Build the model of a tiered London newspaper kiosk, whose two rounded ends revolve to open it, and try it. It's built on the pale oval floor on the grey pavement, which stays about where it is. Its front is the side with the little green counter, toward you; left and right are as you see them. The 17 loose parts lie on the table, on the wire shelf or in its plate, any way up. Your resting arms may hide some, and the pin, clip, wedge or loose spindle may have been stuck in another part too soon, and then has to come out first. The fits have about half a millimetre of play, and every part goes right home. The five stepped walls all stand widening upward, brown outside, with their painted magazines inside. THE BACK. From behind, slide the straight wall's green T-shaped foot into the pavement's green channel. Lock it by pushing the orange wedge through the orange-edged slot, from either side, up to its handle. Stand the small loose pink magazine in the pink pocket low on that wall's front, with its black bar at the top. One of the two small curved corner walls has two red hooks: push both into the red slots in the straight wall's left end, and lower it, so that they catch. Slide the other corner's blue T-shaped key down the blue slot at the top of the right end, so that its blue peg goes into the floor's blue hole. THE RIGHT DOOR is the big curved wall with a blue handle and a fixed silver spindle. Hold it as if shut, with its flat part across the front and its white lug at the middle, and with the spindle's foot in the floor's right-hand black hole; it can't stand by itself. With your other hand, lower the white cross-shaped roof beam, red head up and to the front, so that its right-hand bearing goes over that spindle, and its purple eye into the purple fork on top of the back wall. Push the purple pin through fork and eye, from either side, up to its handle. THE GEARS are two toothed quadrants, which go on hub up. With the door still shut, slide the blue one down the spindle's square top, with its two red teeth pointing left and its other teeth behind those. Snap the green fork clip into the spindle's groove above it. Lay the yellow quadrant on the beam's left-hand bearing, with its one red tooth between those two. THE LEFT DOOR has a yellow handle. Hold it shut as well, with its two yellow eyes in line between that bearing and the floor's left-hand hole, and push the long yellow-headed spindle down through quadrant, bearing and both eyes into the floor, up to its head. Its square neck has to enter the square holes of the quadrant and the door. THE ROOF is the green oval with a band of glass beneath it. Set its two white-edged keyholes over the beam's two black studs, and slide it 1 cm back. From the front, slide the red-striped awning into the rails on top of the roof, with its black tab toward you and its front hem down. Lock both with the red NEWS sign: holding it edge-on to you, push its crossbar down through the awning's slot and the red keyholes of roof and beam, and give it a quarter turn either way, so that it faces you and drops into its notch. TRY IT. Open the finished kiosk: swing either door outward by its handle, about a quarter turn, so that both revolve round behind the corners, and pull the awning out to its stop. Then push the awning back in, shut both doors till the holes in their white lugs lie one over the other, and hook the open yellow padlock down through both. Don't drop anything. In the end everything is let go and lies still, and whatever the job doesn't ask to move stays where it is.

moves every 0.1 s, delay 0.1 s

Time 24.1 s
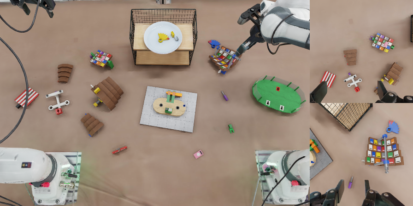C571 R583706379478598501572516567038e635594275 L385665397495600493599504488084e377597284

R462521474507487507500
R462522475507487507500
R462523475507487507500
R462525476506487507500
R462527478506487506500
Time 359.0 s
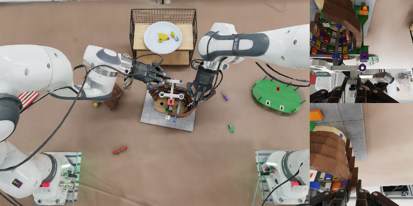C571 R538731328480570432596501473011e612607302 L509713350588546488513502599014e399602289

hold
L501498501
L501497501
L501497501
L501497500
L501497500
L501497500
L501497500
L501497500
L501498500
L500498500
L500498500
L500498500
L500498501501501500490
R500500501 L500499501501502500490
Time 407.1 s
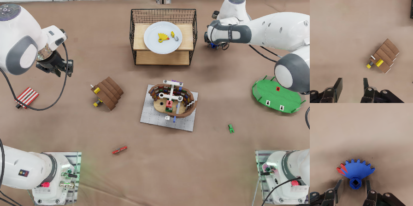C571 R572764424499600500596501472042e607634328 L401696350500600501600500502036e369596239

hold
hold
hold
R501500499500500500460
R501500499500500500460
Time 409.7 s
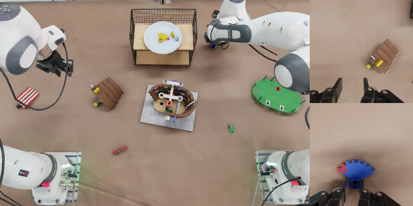C571 R572763425499600500596501473021e607634328 L401696350500600501600500502036e369596239

R499430494500498500490
R499422491500497499490
R500424487500496499490
R502430485501495498490
R504436484501494497490
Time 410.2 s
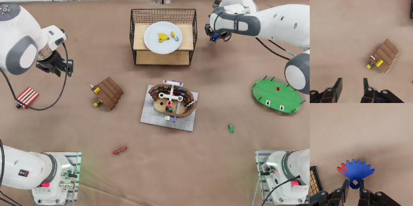C571 R568741423496600499597504476021e610624322 L401696350500600501600500502036e369596239

R505439485501494496490
R505439485501494496490
R505439486502494496490
R505439485502494496490
R505439484502494496490
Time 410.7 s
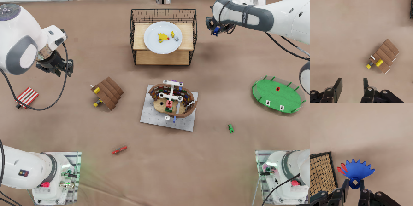C571 R565722418496600499599503483021e612615314 L401696350500600501600500502036e369596239

R502441480502493496490
R500443476502493496490
R496449470502492497490
R494454465502491497490
R492464460502490496490
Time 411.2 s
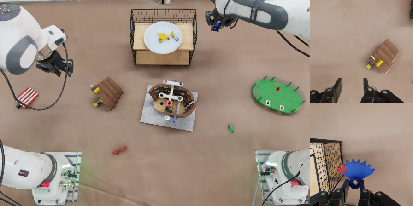C571 R560707411496600498600504492021e614609307 L401696350500600501600500502036e369596239

R491471457502490496490
R490477455502490496490
R490481455503490497490
R491483457503491497490
R492483459503491497490
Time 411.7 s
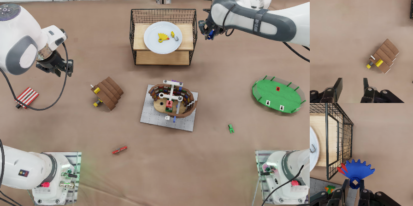C571 R550701392497600496600503506021e617603297 L401696350500600501600500502036e369596239

R491484461504491497490
R491485463505491498490
R490487463505491498490
R489488462505491498490
R488489462505491498490
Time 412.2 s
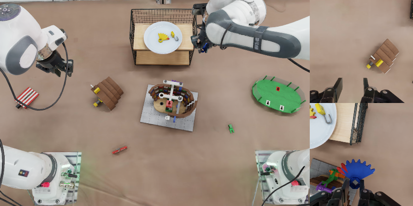C571 R543700377498600496599503517021e618600290 L401696350500600501600500502036e369596239

R487489462505490498490
R487490462505490498490
R487491463505490499490
R487493463505491499490
R487494464506490499490
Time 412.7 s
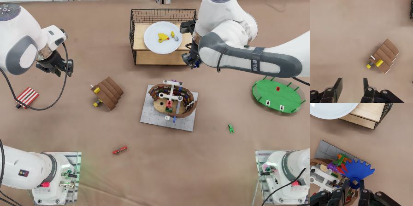C571 R533702358499600495595503531021e619598284 L401696350500600501600500502036e369596239

R486495464506490499490
R485495464506489499490
R485496465505487499490
R485498466505486500490
R488503473505486500490
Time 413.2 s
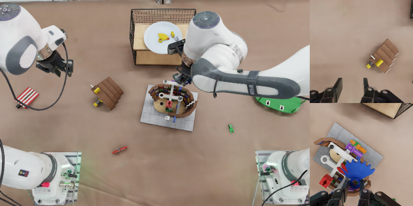C571 R525705342500600495590502544021e619597280 L401696350500600501600500502036e369596239

R491508479505487500490
R496512490505491500490
R499516498505494500490
R501513506505497500490
R500511510505498500490
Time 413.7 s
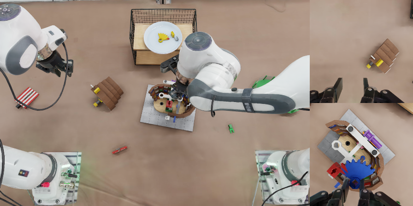C571 R522712331499600496583503555021e617597278 L401696350500600501600500502036e369596239

R499504511504499500490
R498498512504499499490
R498495512504499499490
R498493512504499500490
R498493512504499500490
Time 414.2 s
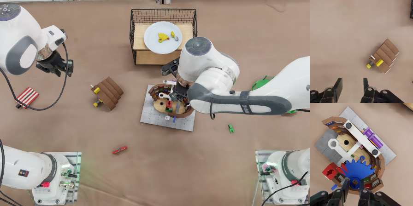C571 R522715331500600496583503556021e617597279 L401696350500600501600500502036e369596239

R498493512504499500490
R498493510504500500490
R498493508
R498494506
R499496503
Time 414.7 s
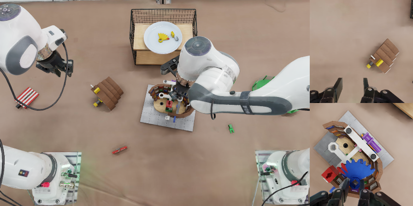C571 R521714334499600499582501558021e617597279 L401696350500600501600500502036e369596239

hold
hold
R501500498
R501500498
R501500498
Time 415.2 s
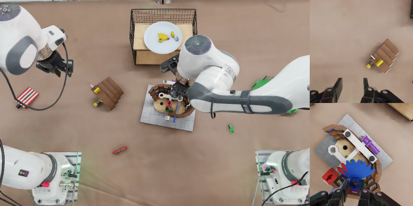C571 R521713334499600500583501556021e617597279 L401696350500600501600500502036e369596239

R501500498
R501500498
R502500499
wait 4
R500502499
R500504499499499499490
R500508498
R500511498498498499490
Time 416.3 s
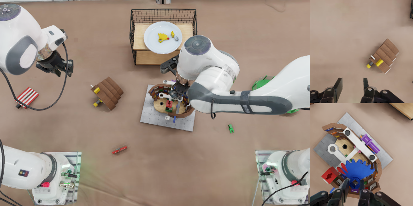C571 R522713334500600500583500556021e617598279 L401696350500600501600500502036e369596239

R498514499
R498516499498497500490
R498516500
R497515500
R496512501
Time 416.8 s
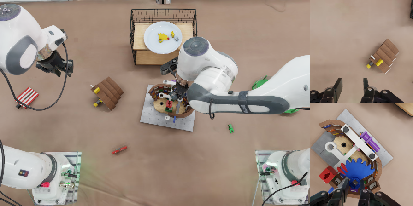C571 R522716333502600498582500557021e616598280 L401696350500600501600500502036e369596239

R496511501
R496509502
R496508502
R496508502
R496508502
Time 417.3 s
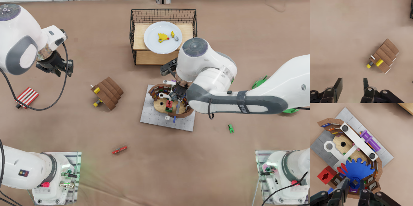C571 R522717333502600498582500557021e615598280 L401696350500600501600500502036e369596239

R497507501
R498506500
R499503500
R499500499
R499498499
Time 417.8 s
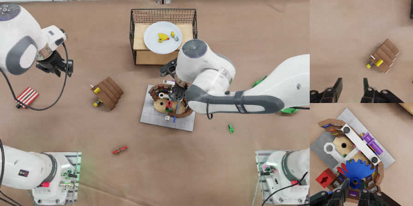C571 R521719334501600498581500559021e614599281 L401696350500600501600500502036e369596239

R499498499
R500498499
R500498499
R500498499
R500498500
R500498500
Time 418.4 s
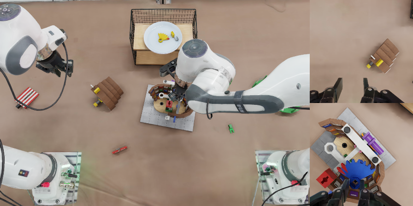C571 R521719333500600498581501559021e614599281 L401696350500600501600500502036e369596239

R500498500
R501498500
R501498500
R501498500
R500498500
R500498500
R500498499
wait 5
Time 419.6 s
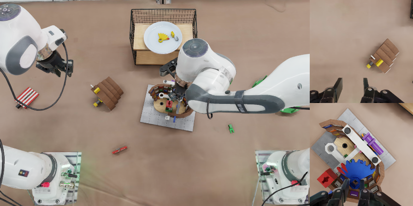C571 R521719334500600498581501559021e614599281 L401696350500600501600500502036e369596239

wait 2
R501501500
R501502500
R501503500501501499490
R501504499
R501505500
R502506500502501500490
R502507500
R502507501
R501506501
R500505501
R500504502
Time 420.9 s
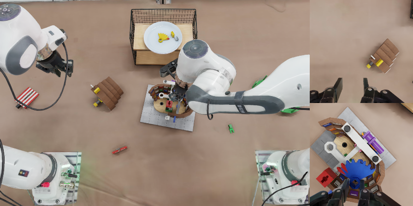C571 R521719333500600498581501559021e614599281 L401696350500600501600500502036e369596239

R500504502
R500504501
R501503501
R501501501
hold
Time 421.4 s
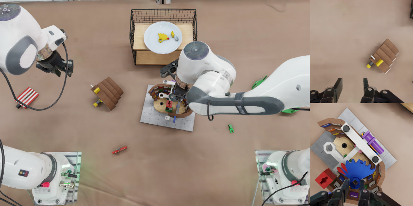C571 R521721333500600499582501558021e614599281 L401696350500600501600500502036e369596239

hold
hold
R500502500
R499505500
R499508500
R499510500
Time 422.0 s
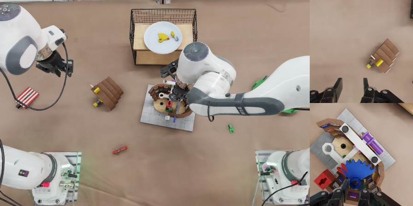C571 R522721334500600500582500558021e614599281 L401696350500600501600500502036e369596239

R499512500
R499513500
R499515500
R499516500
R499517500
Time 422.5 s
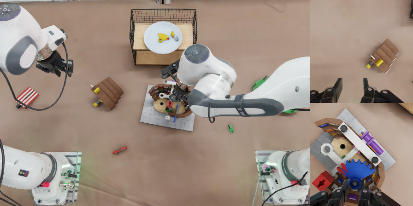C571 R522723334499600501582500558021e614599281 L401696350500600501600500502036e369596239

R499518501
R499515501
R499512501
R499510501
R499508501
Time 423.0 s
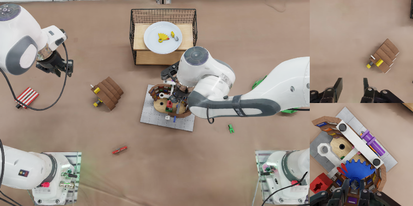C571 R522725334499600501581500558021e613599282 L401696350500600501600500502036e369596239

R499508501
R499508501
R500500500500500500490
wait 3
R500500500500500500521
R500500500500500500521
R500500500500500500521
R500500500500500500513
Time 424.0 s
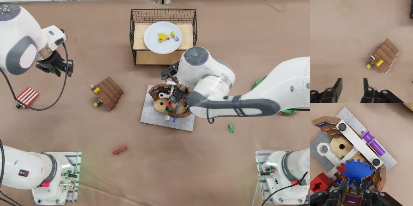C571 R522725333499600501581500558035e613599282 L401696350500600501600500502036e369596239

hold
R499498501
R499498501
R499498500
R499498500
R499498500
R499498500
R499498500
R500498501
R500498501
R500498501
R500498500
R500498500
R500498500
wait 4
R501496499
R501493499
R501487499
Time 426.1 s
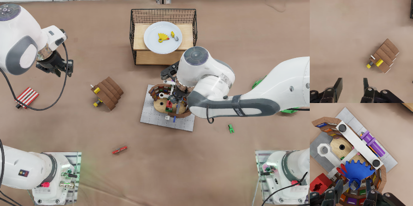C571 R521725334499600501582500558042e613599282 L401696350500600501600500502036e369596239

R501483498
R502474498
R502466497
R510459495496502499500
R518456492493504498500
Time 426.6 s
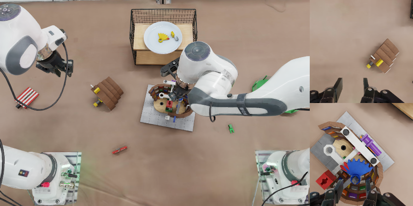C571 R522717334499600502582500558042e616598280 L401696350500600501600500502036e369596239

R533458488489507497500
R545462486486509497500
R559471484484510497494
R569479481483510497494
R578490478483510497492
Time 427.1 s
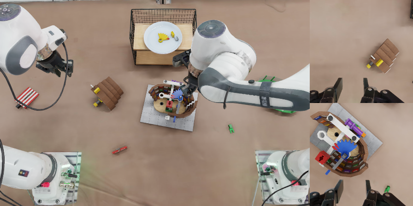C571 R538701331506599486588501547036e627595273 L401696350500600501600500502036e369596239

R583498474483510497500
R581511473483509497500
R578519472484509497500
R564539475486508498500
R552555477487507498500
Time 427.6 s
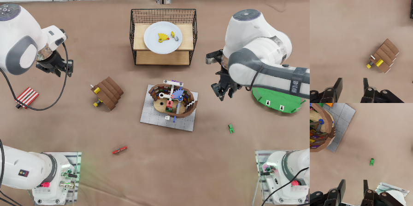C571 R566703326512594469593500536033e636594267 L401696350500600501600500502036e369596239

R536571480489506499500
R524581485491505500500
R515587490492504500500
R511590493491504499500
R508578496492503499500
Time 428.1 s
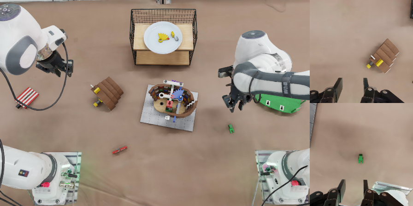C571 R581730320513590458596499528033e632595274 L401696350500600501600500502036e369596239

R505565498493503500500
R502541500495502501500
R499522501496501503500
R496508502498501503500
R494502503498501504500
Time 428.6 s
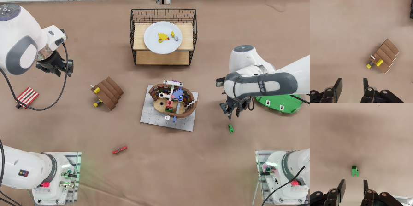C571 R584745318516587454596497527033e623598285 L401696350500600501600500502036e369596239

R494502503499501504500
R495503501498501504500
R497503501498501503500
R498503501
R499504500
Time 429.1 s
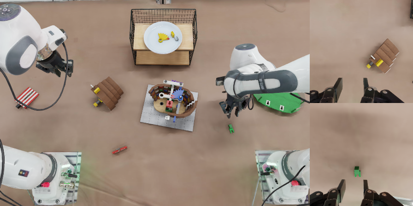C571 R583745319512587453597500526033e623598286 L401696350500600501600500502036e369596239

R498504500
R498503499
R498502500
hold
hold
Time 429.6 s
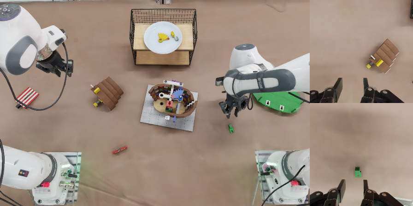C571 R583746319512587452597501526033e622598287 L401696350500600501600500502036e369596239

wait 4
R501504497
R501508495500499500500
R501517490
R502524485499498499500
R504527482
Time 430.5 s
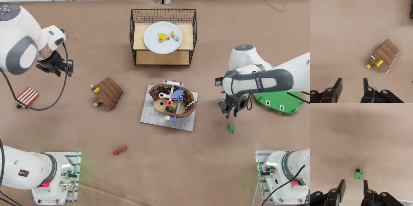C571 R582749319512587452597501526033e620599289 L401696350500600501600500502036e369596239

R505526482
R505522484
R505517486
R504514487
R504513487
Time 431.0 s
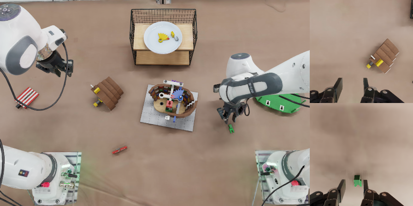C571 R583756315513586451596500526033e617601292 L401696350500600501600500502036e369596239

R504512487
R504512487
R504510489
R504507490
R503505492
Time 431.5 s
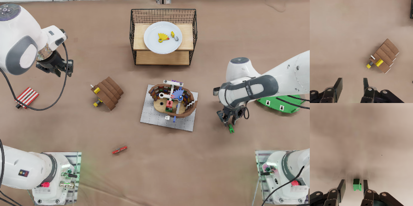C571 R583761313513586451596500526033e615602294 L401696350500600501600500502036e369596239

R503503493
R503502493
R503501493
R503501493
R502501494
R502500496
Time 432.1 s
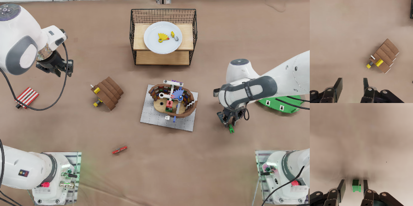C571 R584761311513586451596500527033e615603295 L401696350500600501600500502036e369596239

R501498498
R501498500
R501497501
R501497502
R501497501
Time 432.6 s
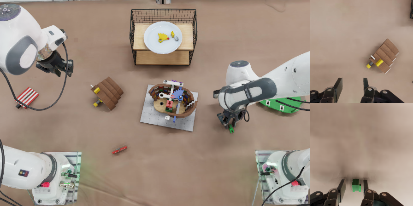C571 R584762310514586451596500527033e614603294 L401696350500600501600500502036e369596239

R500497501
R499497500
R499497500
R500497499
R500498499
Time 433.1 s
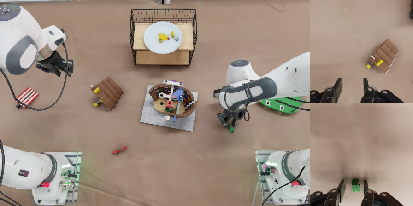C571 R584762311514586452596500527033e614603294 L401696350500600501600500502036e369596239

R501499499
hold
hold
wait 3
R500500500500500500466
R500500500500500500466
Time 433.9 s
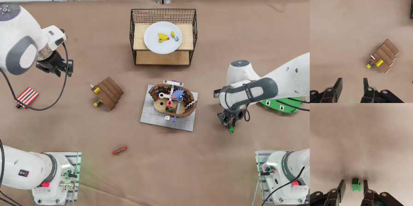C571 R584761311514587452596500527032e615602294 L401696350500600501600500502036e369596239

R500500500500500500468
R500500500500500500484
R500500500500500500489
R500500500500500500489
R500500500500500500489
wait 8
R500493500 L514502497500507498500
R500487500 L528503493500514496500
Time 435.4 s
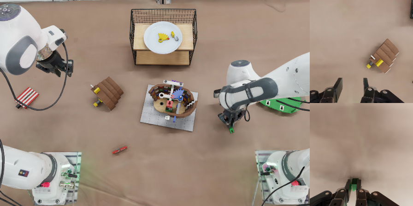C571 R584761311514586452596500527011e615602293 L402696350500600501600500501036e369596239

R500466500 L551506487500526492505
R500448501 L568509483500534490505
R498430504504507498490 L578511481500539488507
R497419507507514497490 L581513481501541488500
R496414509510520496490 L581515483502542488500
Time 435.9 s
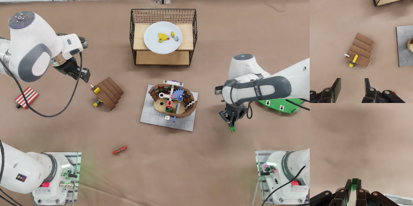C571 R582747310511586449597501524011e623598284 L422698344511599501593490466042e366596241

R497413508512524495490 L581517485503542488500
R493416511514530494490 L582518486504541488500
R488420513515536494490 L582519487505541488500
R478440518515543494490 L583518487506541488500
R468458521514549496490 L585517488508541488500
